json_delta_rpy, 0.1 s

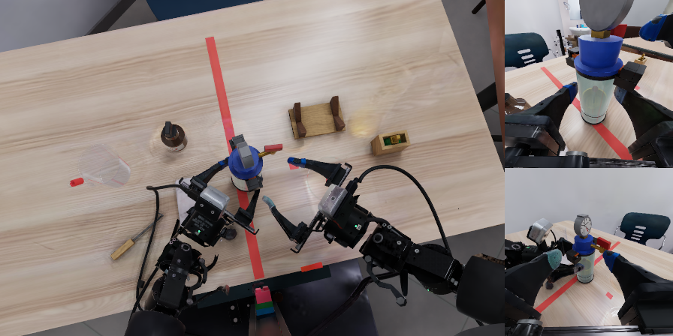R 250 -55 162, 72 69 -6, 70 -72 1, 69. L 292 -5 91, 70 -72 -7, -72 -70 0, 60. Camera 148 15 779, 21 -5 -98, -21 -98 1

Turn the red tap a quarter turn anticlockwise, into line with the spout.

{"right": {"position": {"x": 2.9, "y": 0.3, "z": -0.3}, "grip": 0.75}, "left": {"grip": 0.20}}
